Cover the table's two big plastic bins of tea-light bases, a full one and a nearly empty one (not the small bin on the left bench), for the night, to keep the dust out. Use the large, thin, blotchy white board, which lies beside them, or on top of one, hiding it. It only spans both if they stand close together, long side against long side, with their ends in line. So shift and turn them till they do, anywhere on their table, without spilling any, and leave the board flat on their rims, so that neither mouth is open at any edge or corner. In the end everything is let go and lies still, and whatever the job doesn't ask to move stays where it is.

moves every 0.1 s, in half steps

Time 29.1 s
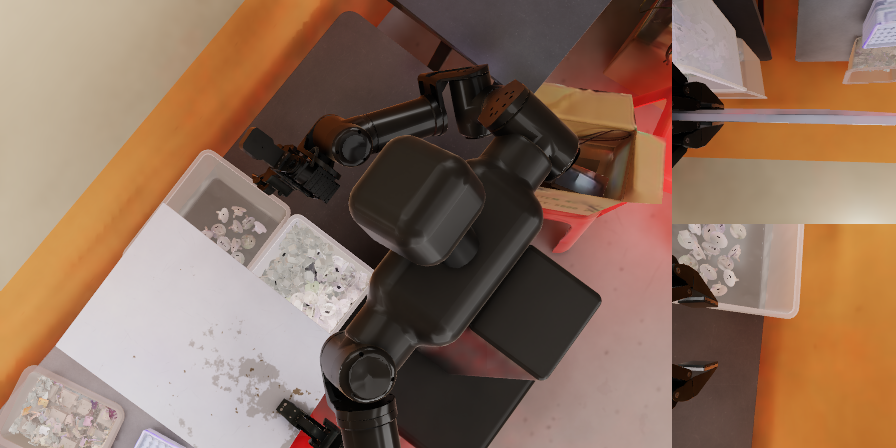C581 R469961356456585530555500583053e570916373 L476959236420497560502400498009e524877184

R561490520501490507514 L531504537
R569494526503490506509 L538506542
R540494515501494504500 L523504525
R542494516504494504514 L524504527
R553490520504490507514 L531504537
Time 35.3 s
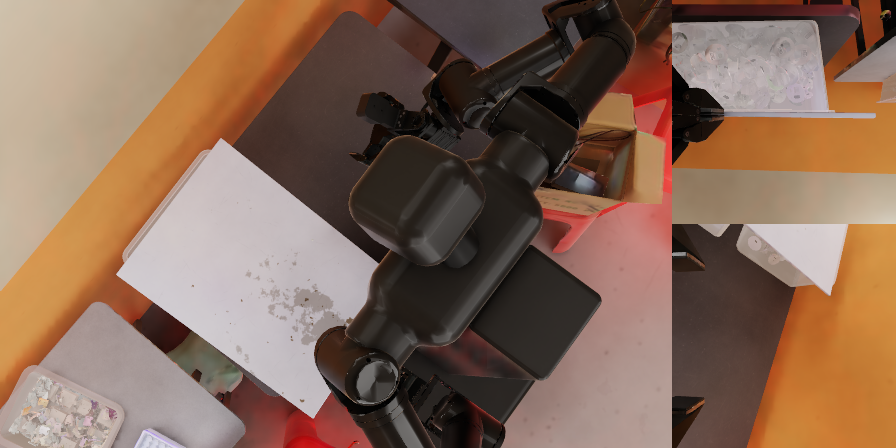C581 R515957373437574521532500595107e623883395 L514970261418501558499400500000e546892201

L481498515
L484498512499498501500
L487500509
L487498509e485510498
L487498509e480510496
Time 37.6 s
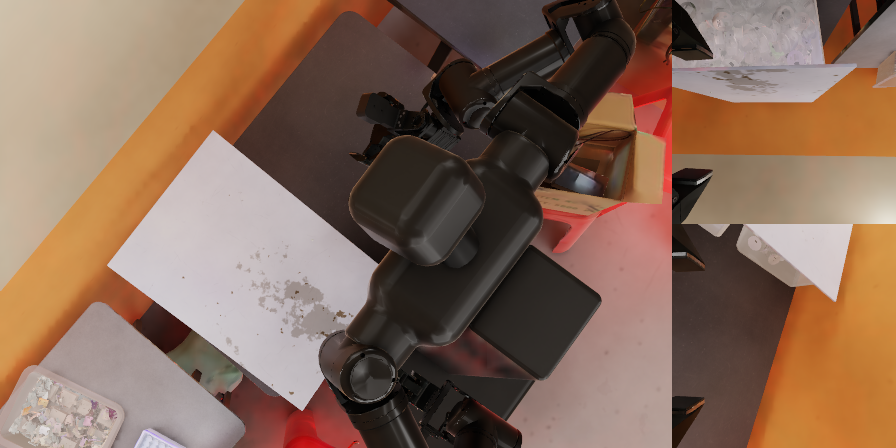C581 R515957373437574521532500595107e623883395 L519955258418500557500400500101e547881194

L504500499500502500510
hold
hold
hold
hold
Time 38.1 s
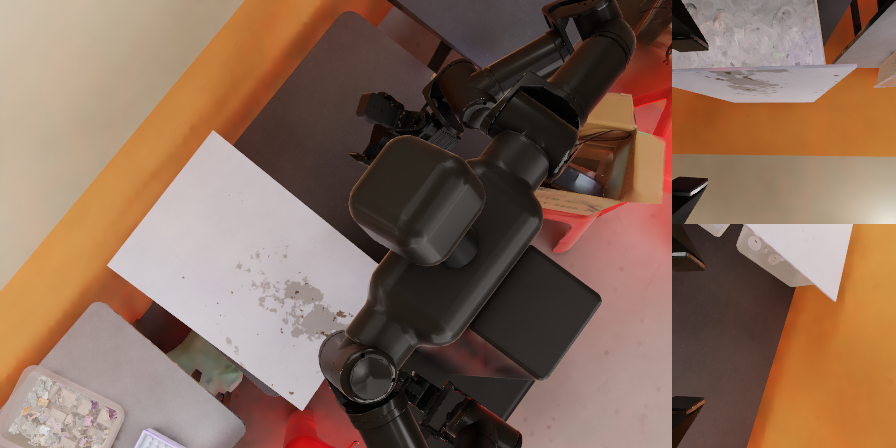C581 R515957373437574521532500595107e623883395 L519955257418500558500400500107e547881194

hold
hold
hold
hold
hold
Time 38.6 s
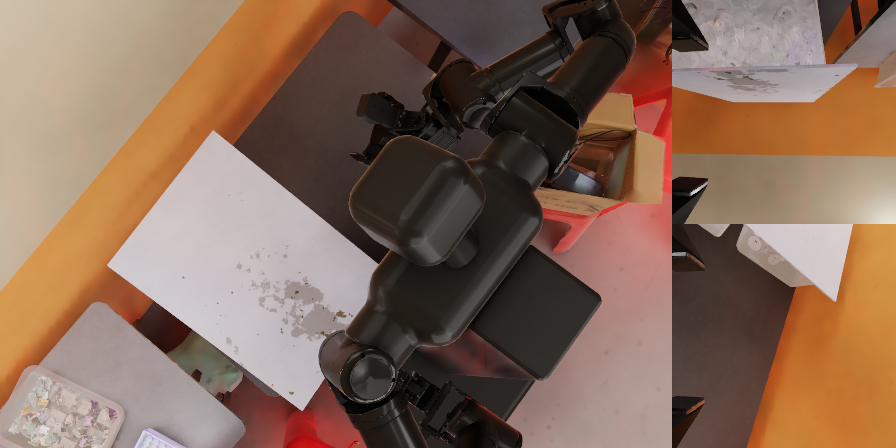C581 R515957373437574521532500595107e623883395 L519955257418500558500400500107e547881194

hold
hold
hold
hold
hold
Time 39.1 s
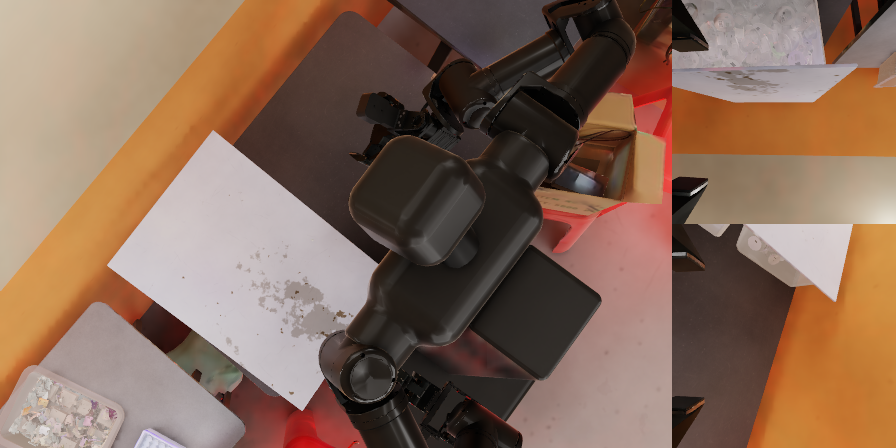C581 R515957373437574521532500595107e623883395 L519955257418500558500400500107e547881194

done
